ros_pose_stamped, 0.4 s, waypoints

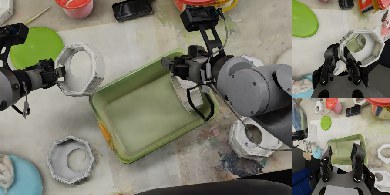R 466 -64 251, 51 48 -71, 25 -87 -42, 61. L 480 204 192, 43 -50 -76, -11 -86 50, 13. Camera 188 24 1027, 25 -2 -97, -8 -100 0
right_pose: {position: {x: 0.4656, y: -0.0644, z: 0.2512}, orientation: {x: -0.922, y: -0.056, z: -0.294, w: 0.245}}
right_gripper: {position: 0.0615}
left_pose: {position: {x: 0.4796, y: 0.2041, z: 0.1919}, orientation: {x: 0.937, y: 0.003, z: 0.226, w: 0.266}}
left_gripper: {position: 0.0126}

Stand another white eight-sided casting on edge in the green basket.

right_pose: {position: {x: 0.4749, y: -0.0410, z: 0.2831}, orientation: {x: -0.901, y: -0.005, z: -0.302, w: 0.312}}
right_gripper: {position: 0.0616}
left_pose: {position: {x: 0.4889, y: 0.1367, z: 0.2041}, orientation: {x: 0.911, y: 0.031, z: 0.239, w: 0.334}}
left_gripper: {position: 0.0000}
